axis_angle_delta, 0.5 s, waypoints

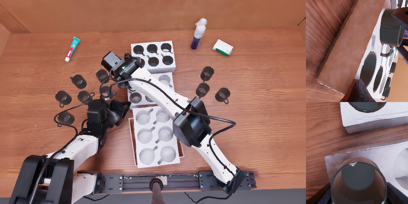R 412 106 86, 37 -4 -93, -8 -100 1, 50. L 313 131 67, 65 -54 -53, 40 -35 85, 0. Camera 64 30 795, 33 -1 -94, -2 -100 0

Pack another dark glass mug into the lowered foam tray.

right position: 0.0 0.1 -1.1; rotation: 0.31 0.92 0.24 2.1; gripper: 3.7
left position: -0.3 0.1 -0.6; rotation: 0.14 0.95 0.28 2.6
